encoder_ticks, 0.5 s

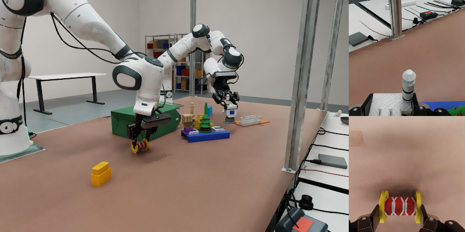R joints 10 30 21 -114 5 130 41, 440 -203 47, -31 10 -94, -26 -96 -1, 60. L joints 41 52 -59 -111 140 171 -89, 649 237 146, 63 -49 -60, -62 -79 -1, 57. Camera 1120 -907 397, -57 79 -24, 81 58 0
2166,2387,2286,746,2104,3522,2516,60,2510,2641,1378,785,3642,3993,1037,57

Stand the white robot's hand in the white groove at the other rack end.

2188,2397,2271,765,2067,3533,2543,21,2504,2686,1375,786,3673,3959,1029,17
